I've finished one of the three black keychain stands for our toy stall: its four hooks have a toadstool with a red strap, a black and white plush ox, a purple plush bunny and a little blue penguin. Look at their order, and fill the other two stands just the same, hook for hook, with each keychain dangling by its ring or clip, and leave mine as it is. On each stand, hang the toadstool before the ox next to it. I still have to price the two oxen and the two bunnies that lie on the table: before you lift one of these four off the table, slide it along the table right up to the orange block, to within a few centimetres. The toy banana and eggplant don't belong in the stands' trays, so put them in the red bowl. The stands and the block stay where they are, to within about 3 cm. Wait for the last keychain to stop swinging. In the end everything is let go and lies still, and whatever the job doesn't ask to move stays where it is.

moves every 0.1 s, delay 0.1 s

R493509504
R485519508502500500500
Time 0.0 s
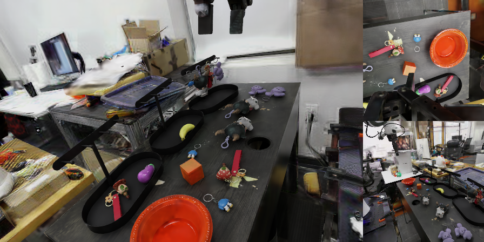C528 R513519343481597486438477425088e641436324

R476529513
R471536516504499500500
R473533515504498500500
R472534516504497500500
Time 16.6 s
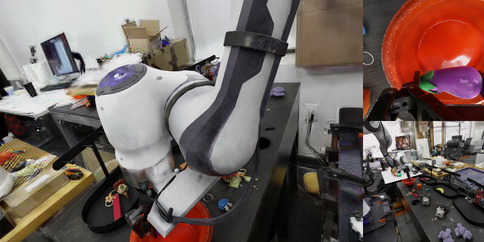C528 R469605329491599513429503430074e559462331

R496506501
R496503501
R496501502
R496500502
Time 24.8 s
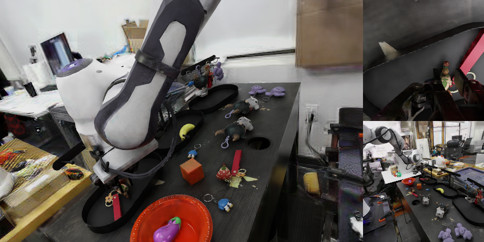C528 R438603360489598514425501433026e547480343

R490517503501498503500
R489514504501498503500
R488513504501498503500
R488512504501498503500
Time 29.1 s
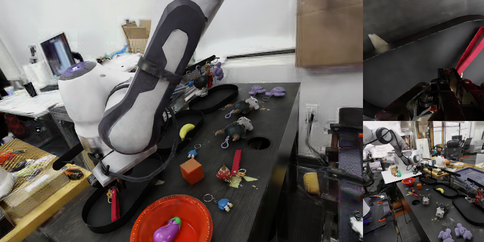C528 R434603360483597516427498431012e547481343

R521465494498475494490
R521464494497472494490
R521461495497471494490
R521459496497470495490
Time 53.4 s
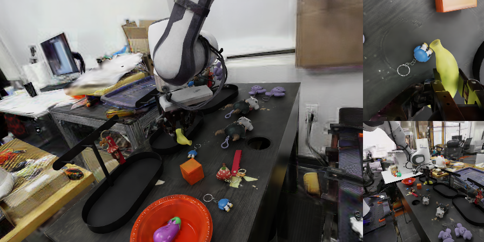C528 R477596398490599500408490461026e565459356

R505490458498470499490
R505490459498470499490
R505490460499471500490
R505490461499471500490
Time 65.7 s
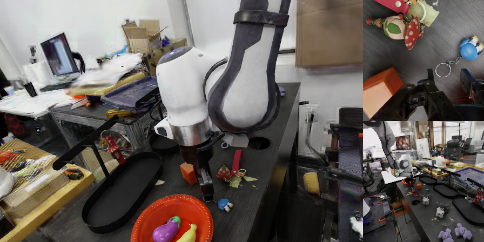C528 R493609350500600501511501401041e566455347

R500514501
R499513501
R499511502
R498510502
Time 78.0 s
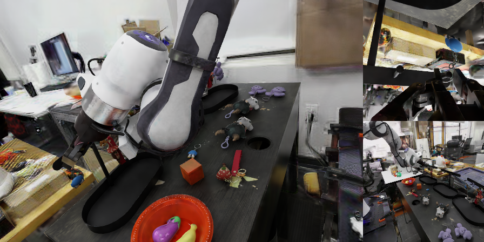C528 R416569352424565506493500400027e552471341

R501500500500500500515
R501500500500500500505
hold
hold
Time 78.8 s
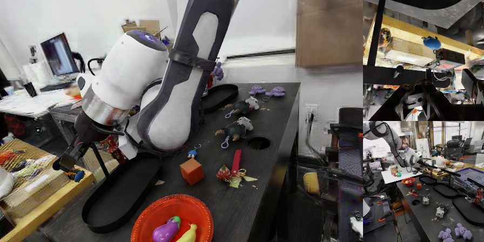C528 R416569352424565506493500400045e552471341

hold
hold
hold
R510497498
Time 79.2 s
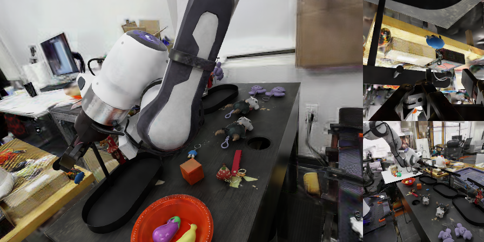C528 R416569352424565506493500400045e552470341

R519493495
R533489493
R544485492
R544485494
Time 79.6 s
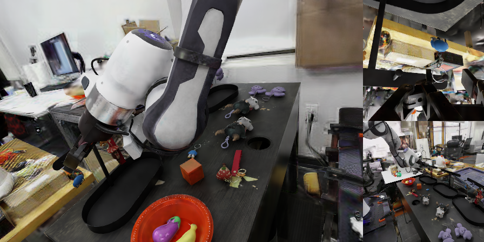C528 R418569351424565505493500400045e553469341

R541489498501501493500
R537494502502500487500
R536499506503499480500
R537502508503498475500
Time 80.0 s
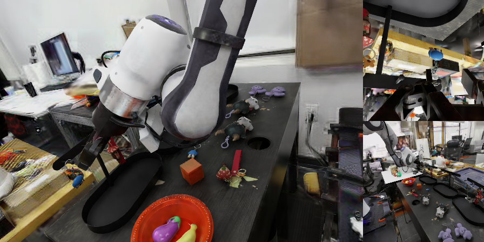C528 R430568349429570505493501400045e559461340

R539505510502496473500
R539506513502495473500
R533505512501495477495
R526504510501495481495
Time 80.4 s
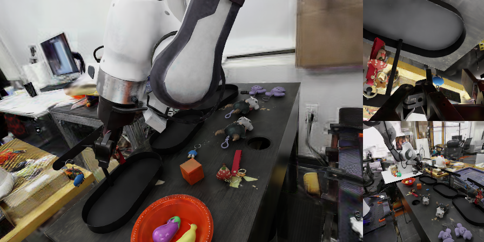C528 R440571352451587505496504400045e566455345

R519504506500496484500
R516505504499496485500
R514505504500493489500
R514504504501490492500
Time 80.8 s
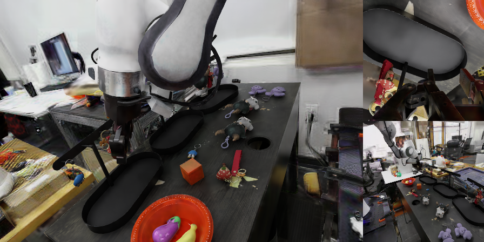C528 R448573355465594505500506400040e568453347

R515505505502488495500
R517505506503487496500
R526508507504482495500
R533511509505478494500
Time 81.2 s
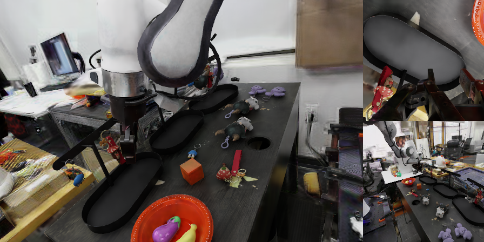C528 R452576356471596505511508401040e569453349

R539511512506475493500
R542511514506473493500
R543511513506472493494
R543510513506472493494
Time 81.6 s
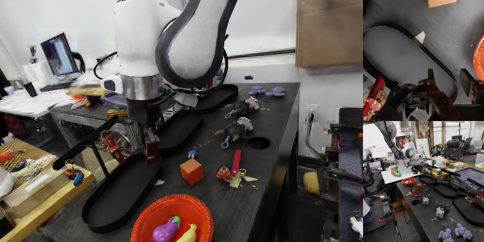C528 R462582360478597504537512408040e571452352

R543510512505472493494
R543510512504472493500
R542510513504472494500
R542510513504472494500
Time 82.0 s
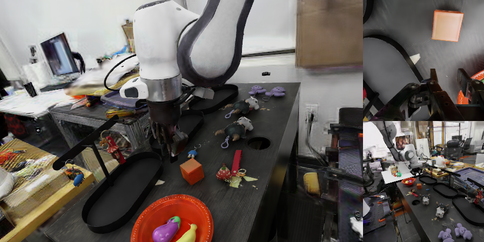C528 R474587364484599503562512422033e574450355

R542510513503472494500
R542510513503472494500
R542510513502472494500
R542510514501472494500
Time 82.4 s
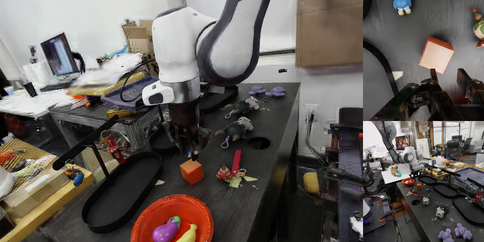C528 R487593368490599503581509443033e577449359

R539509513501473495494
R534508512500476496494
R528505509500479497495
R518501506500486498500
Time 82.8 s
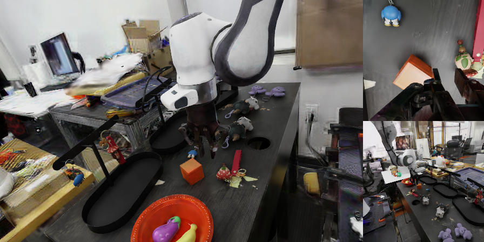C528 R497597371496600501593504463027e580449362

R513499505500488499500
R511498504500490499500
R511498504500490499500
R510498505500492499500
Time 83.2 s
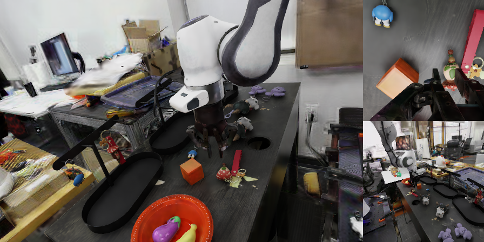C528 R503600373499600500597501477027e581449364

R509497505500492500500
R508497505500493500500
R508497505500493500500
R507497505500494500500
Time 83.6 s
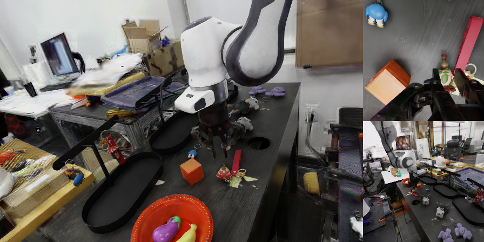C528 R506601374500600500599500484027e582449364

R505496503500495500500
R502495502500497501500
R500494502
R499494502
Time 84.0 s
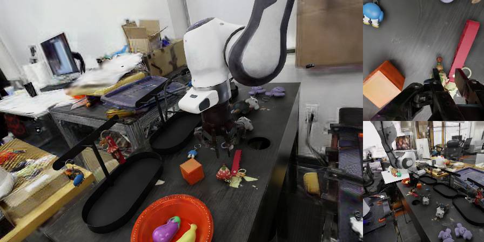C528 R508602374501600499599499488027e582449365

R498493502
R498493502
R499494502
R500496501
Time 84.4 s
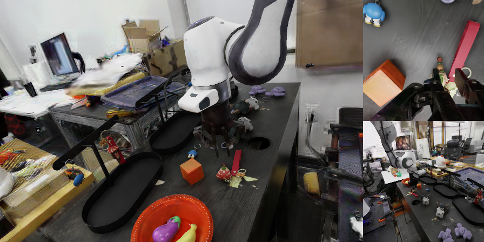C528 R508601375500600500599500488027e583448365

R500498500
hold
hold
hold
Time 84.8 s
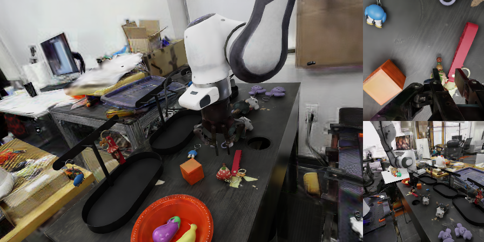C528 R508600375500600500599500489027e584448365

hold
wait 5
R497504499500496500500
R495508499500492500500
R495514499500493500500
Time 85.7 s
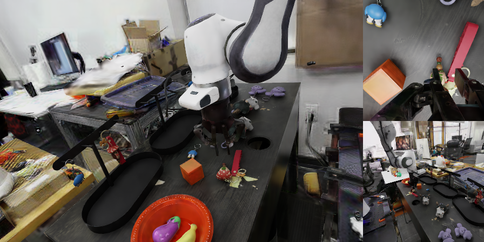C528 R508600375500600500600500490027e583448365

R495521499500495500500
R494526500
R494528502
R493525503
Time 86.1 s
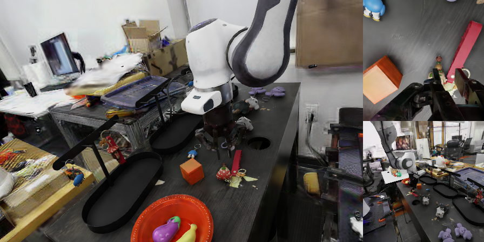C528 R509602374500600499600500495027e582449366

R492522503
R491519503
R491517503
R492516503
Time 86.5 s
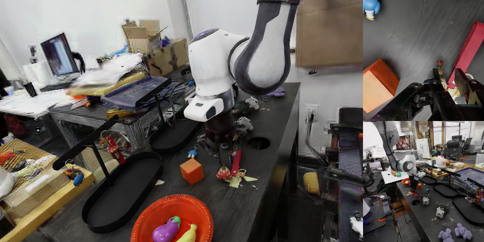C528 R509608374500600498600500496027e579452368

R492516504
R492517504
R492515504
R493513503
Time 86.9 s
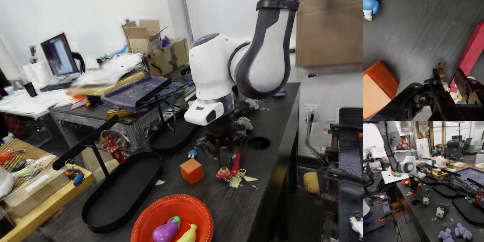C528 R509610374500600498600500496027e578454369

R493511503
R494509503
R494509503
R494509503
